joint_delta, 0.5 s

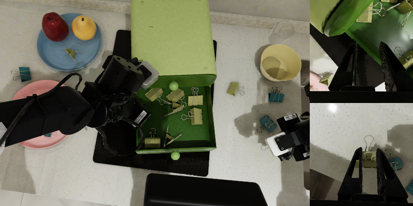R joints 5 104 -65 39 18 -109, 283 -257 90, -15 32 -93, 92 39 -1, 17. L joints -39 100 -69 16 11 7, 346 96 161, 38 -29 -88, -63 -77 -2, 28. Camera 170 40 760, 28 2 -96, 9 -100 0

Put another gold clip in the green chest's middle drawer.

R613461421574469619483 L614492546447500379499
